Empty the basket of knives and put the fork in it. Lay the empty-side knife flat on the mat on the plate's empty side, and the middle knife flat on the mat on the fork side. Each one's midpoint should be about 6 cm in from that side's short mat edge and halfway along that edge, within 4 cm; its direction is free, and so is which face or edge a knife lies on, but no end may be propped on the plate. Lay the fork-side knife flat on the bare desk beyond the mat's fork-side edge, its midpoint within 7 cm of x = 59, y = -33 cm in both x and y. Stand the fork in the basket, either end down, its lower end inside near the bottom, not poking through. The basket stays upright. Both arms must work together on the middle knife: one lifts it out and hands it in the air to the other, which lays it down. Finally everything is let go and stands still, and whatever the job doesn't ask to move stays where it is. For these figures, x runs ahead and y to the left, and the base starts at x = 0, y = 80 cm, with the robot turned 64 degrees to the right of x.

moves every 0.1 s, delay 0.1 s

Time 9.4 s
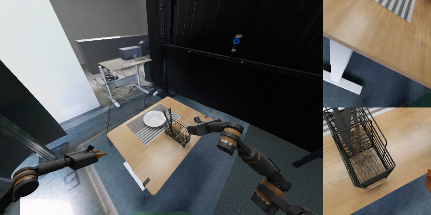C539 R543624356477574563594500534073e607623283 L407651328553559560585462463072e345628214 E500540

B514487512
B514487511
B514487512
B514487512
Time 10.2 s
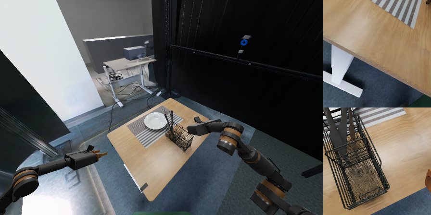C541 R547628353478574563594500533073e611628279 L411655327554559560584462462072e347632212 E500540

B514487512
B514487512
B514487512
B514487512
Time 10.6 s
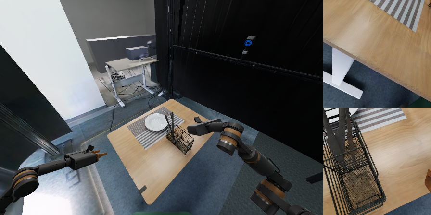C539 R545627352478574563595500532073e609627277 L409654326554559560584462461072e345631212 E500540

B514487512
B514487512
B514487512
B514486512
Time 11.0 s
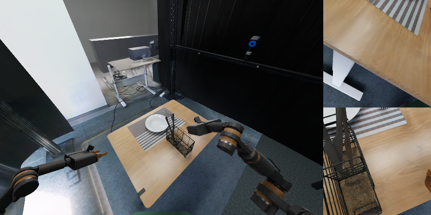C540 R545631356477574563594500534073e610631282 L409658327553559561585462463072e347635213 E500540

B514486511
B514486511
B514487512
B514487512
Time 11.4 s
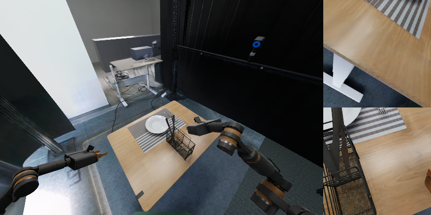C540 R548626354478574563595500533073e611625279 L412653327554559560584462462072e348630213 E500540

B514487512
B514487512
B514487512
B514487512
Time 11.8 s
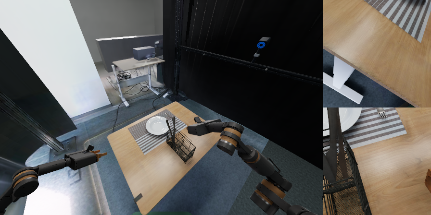C540 R550626354477574563594500534073e615626280 L415653326553559561585462463072e352630211 E500540

B514487512
B514487512
B514487512
B514487512
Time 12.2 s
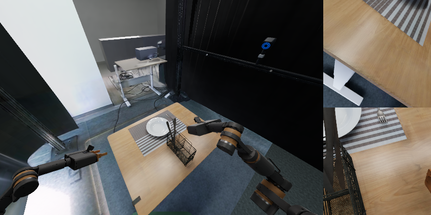C539 R545624352478574563594500533073e610624278 L410651324554559560584462462072e347628210 E500540

B514487512
B514487512
B514487512
B514487512
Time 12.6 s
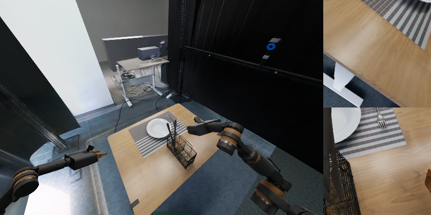C540 R546627354478574563595500532073e609627279 L410654328554559560584462461072e346631214 E500540

B514487511
B514486512
B514486512
B514486512
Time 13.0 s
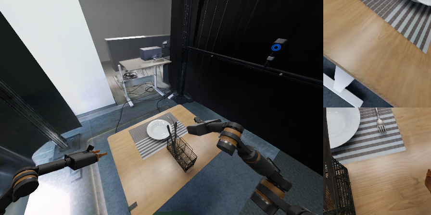C540 R546627354478574563594500533073e610626280 L410654327554559560584462462072e347630213 E500540

B514487512
B514487512
B514487512
B514487512
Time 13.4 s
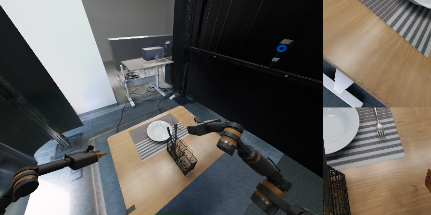C540 R549630353478574563595500533073e613630279 L413657327554559560584462462072e349634213 E500540

B514487512
B514487512
B513487512
B513487512
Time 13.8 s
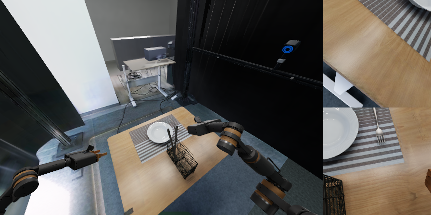C540 R548624354478574563594500533073e612623280 L412651327554559560584462462072e349628212 E500540

B513487511
B514487511
B514487512
B514487512
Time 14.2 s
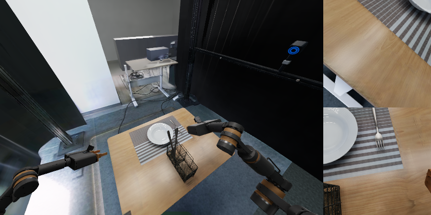C540 R544630357477574563594500534073e609629283 L409657329553559560585462463072e346634214 E500540

B514487512
B514487512
B514486512
B514486512
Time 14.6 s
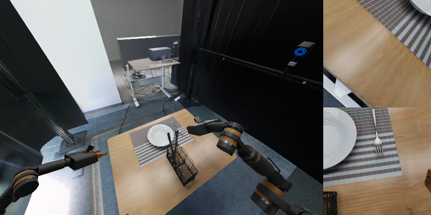C540 R550624357478574563595500533073e613623282 L414651331554559560584462462072e350627217 E500540

B514486512
B514487512
B514487512
B513487512
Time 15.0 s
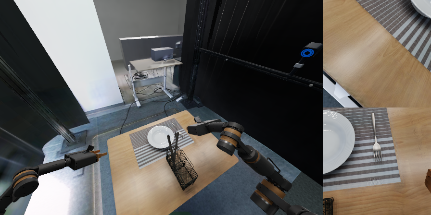C540 R543629352479574563595500532073e607628277 L407656326554559560584462461072e343632213 E500540

B513487512
B513487512
B514487511
B514487512
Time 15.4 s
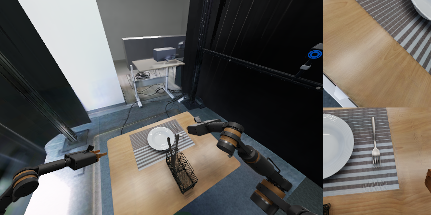C539 R548629355478574563594500533073e613628281 L413656328554559560584462462072e349632214 E500540

B514487512
B514487512
B514487512
B514487512
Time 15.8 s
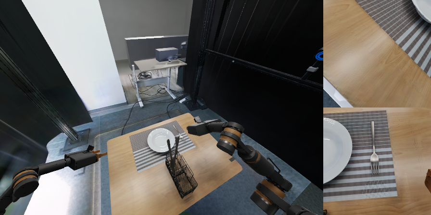C540 R548630355478574563595500533073e612630281 L412657329554559560584462462072e348634215 E500540

B514487512
B513486512
B513486512
B513486512
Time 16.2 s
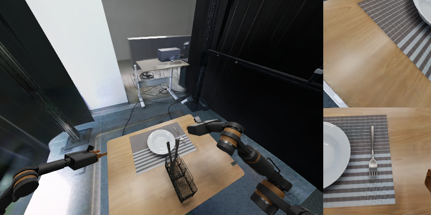C539 R547623357478574563595500532073e611623282 L412650331554559560584462461072e347627217 E500540

B514487512
B514487512
B514487512
B510490508
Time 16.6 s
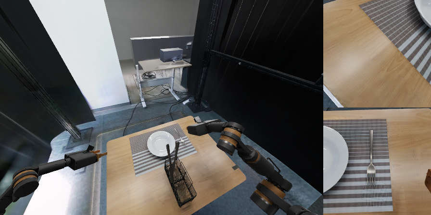C540 R547626355478574563595500532073e611625280 L411653329554559560584462461072e346630215 E500540

B506494505
hold
hold
hold
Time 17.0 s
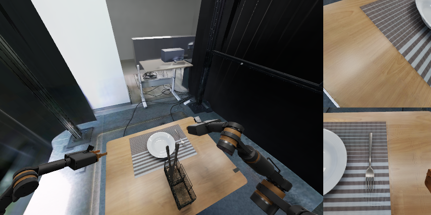C540 R549628355477574563594500534073e614627282 L414655326553559561585462463072e352632212 E500540

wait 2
L509502501500501498500e503503503
L534504502500505493500e512510511
L565504503500511487500e523518521
L592499502501515482500e533523531
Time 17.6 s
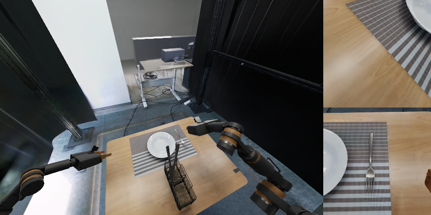C540 R545626352478574563595500532073e608625277 L419654326562555556578456456072e348632216 E500540

L610488499503517480500e540524538
L618478492504519480500e544521542
L615469486505519481500e545516544
L600465482506517484500e541510541
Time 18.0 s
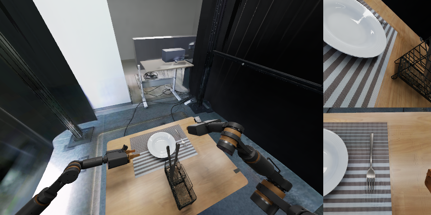C540 R545626352478574563595500532073e608625277 L467649323588531537548439437072e364641231 E500540

L576469482505514488500e533505533
L545480488503508493500e521502521
L516492496501503498500e507500508
L503497499
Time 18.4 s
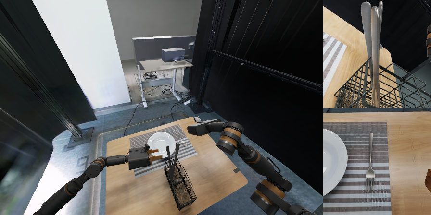C540 R545626352479574563595500532073e608625277 L496637316597514522526437427072e377644243 E500540

hold
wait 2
R498505503e500501499
R494517510e499504495
R490533516499501501500e498507491
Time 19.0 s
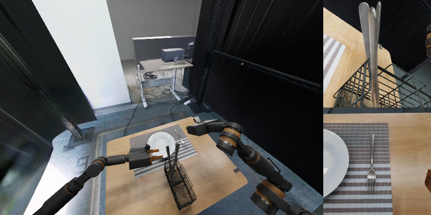C540 R548629356476574563594501535073e614628281 L501639318596514524527437427072e384646243 E500540

R487549519e498510487
R488560520e497512484
R491566517e497512482
R493566512e497511483
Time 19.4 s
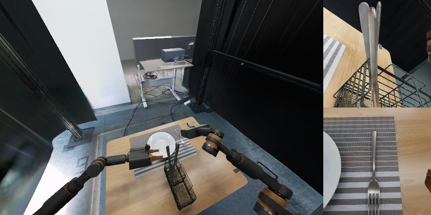C540 R543651365476574563594502534073e613632275 L501639318596514524527437427072e384646243 E500540

R495561506500499498500e498510484
R497548501e498507488
R500530499e499504492
R500511499e500502497
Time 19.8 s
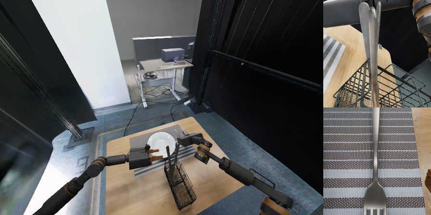C540 R541674367477574563594500535073e612636269 L501639318596514524527437427072e384646243 E500540

R500502499
hold
hold
hold
R499504505500499500460 L506501503500500500468
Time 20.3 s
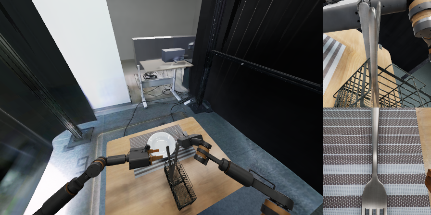C540 R541676367477575563594500535073e612636269 L501639318596514524527437427072e384646243 E500540

R498508509500499500460 L511501505500499500468
R498509510500500500467 L512501505500499499477
R497507509500500500479 L511501504499500499489
R498508508500500499490 L511501504
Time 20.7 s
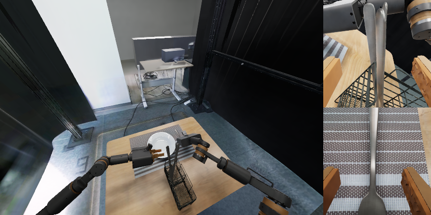C540 R540679370476574563594500535038e611635270 L504641321596515525528437427044e387646244 E500540

R498509508 L512501503
R497508508 L511501502
R497508507 L511501503
R498507506 L509501503
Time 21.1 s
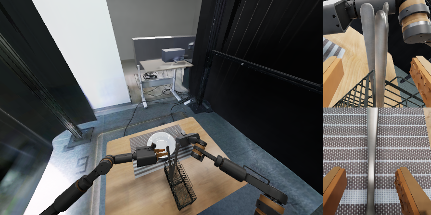C540 R539683374477574563594500535032e608634272 L509641322596515524528437428042e392647246 E500540

R498506505 L508500502
R499503502500500500469 L505500501500500500460
R500501500500500500469 L501500500500500500460
R500500500500500500479 L500500500500500500469
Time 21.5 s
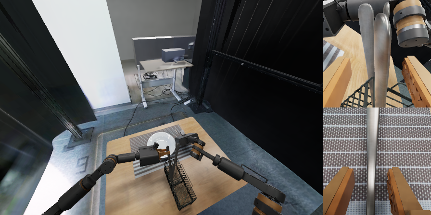C540 R538684376477574563594499535016e607634273 L512641323596515524528437428026e394647247 E500540

R500500500500500500490 L500500500500500500480
L500500500500500500491
L500500500500500500494
L500500500500500500495
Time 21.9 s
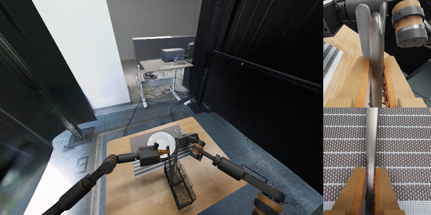C540 R538684376477574563594499535005e607634273 L512641322596514524528437427007e394647247 E500540

L500500500500500500495
R501494499 L499497502
R501488498 L497493505
R501487498 L497491506500499499495
R501487498 L497492505
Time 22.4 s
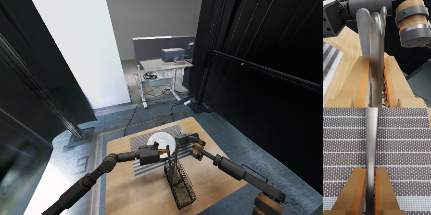C540 R538682375477575562594500535005e608634273 L511640323596514524528437428007e394647248 E500540

R503489497499502501496 L498492504501500499495
R505489496497503502496 L498491505
R507490495494506503496 L498492505500499499495
R508491495492509504496 L498491505
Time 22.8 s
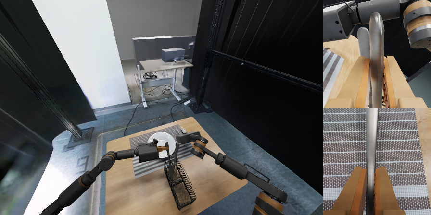C540 R541677373479577560595502531005e609634274 L510636326596513525528437427007e394646249 E500540

R507491495492509504496 L498491505498500499495
R507491494493509504496 L499491505497500498495
R508492494493509504496 L499491505497499498495
R508492494492508504496 L499491504496500499495
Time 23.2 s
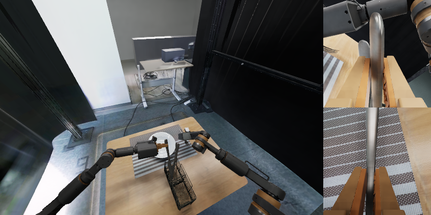C540 R545674370482583553598510516005e607633275 L509633328596512526527434430007e394646251 E500540

R509492495492508504496 L500490504496500499495
R509492495492509504496 L500489505497500498495
R508492494492509504496 L499491504497500498495
R508492495493509504496 L499491504496500499495
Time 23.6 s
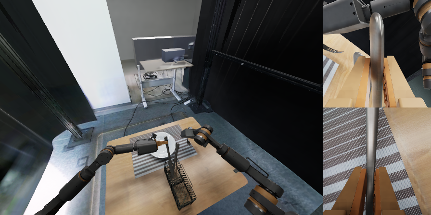C540 R549670367484589543598518499005e606631278 L509629330596511525525429434007e395645253 E500540

R508492495493509504496 L500491504496500499495
R508492494492509504496 L499490505497500498495
R508492494492509504496 L499490504497500498495
R508492495492509504496 L498491504496500499495
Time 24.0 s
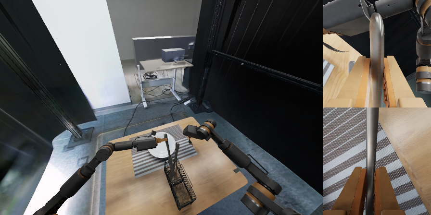C540 R552667365485592536596522485005e605630280 L509625331596511524524425438007e396644255 E500540

R508491495492509504496 L497490504495500499495
R507490495492508504496 L497490505496501499495
R507491495492508503496 L496490504494504500495
R507490495493509503496 L494489504491507502495
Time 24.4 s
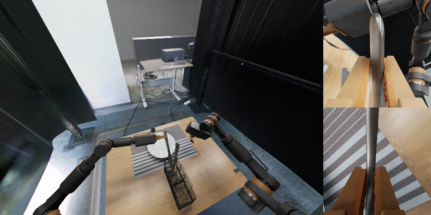C540 R556663362483595526592525469005e604628283 L508620333597510522521420444007e396642259 E500540

R507490495493509504496 L492489505491508502495
R506490495492509504496 L491489506492508502495
R507490496492509504496e492496506 L491490506492507502495
R507490496492509504496e492496505 L491489505492507502495
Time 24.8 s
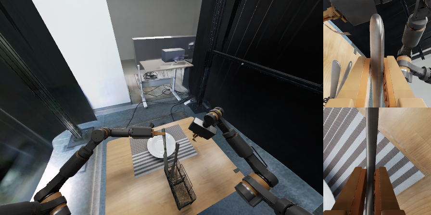C540 R559659359480597515584525452005e602625286 L504616334599516506517412455007e392636271 E500540

R502494497496505503496 L495493503496504501495
R500497500 L499497502
hold
hold
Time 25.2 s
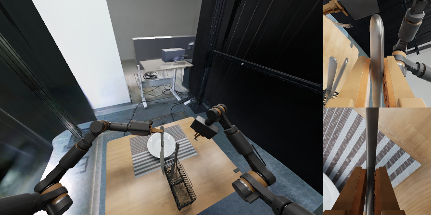C540 R560657359479597513581524447005e601625287 L503614335599517502516411457007e391632276 E500540

hold
R499499500e500499501
R496497499500502501496e500499501
R493493497499503503496e501499501
R489488494499504504496e502499501
R485485492499506505496e503499501
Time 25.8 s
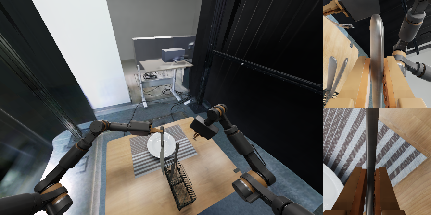C540 R557655357476596512578526443005e601625287 L503614335599517502516411457007e391632276 E500540

R483483490499506506496e503499501
R482480487498506507496e504499501
R479478483497507507496e504498502
R479477480496508507496e505498502
